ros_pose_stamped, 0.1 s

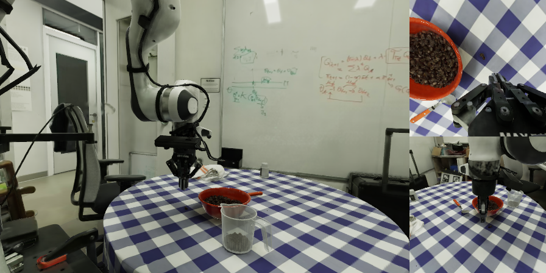R 522 138 64, -1 2 -100, -41 91 2, 6. Camera 30 -375 298, 76 65 -9, 65 -76 2
pose: {position: {x: 0.5219, y: 0.1382, z: 0.0635}, orientation: {x: 0.209, y: -0.978, z: -0.012, w: 0.003}}
gripper: {position: 0.0063}

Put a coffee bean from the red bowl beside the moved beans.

pose: {position: {x: 0.5236, y: 0.1296, z: 0.0378}, orientation: {x: 0.201, y: -0.980, z: 0.002, w: 0.001}}
gripper: {position: 0.0004}
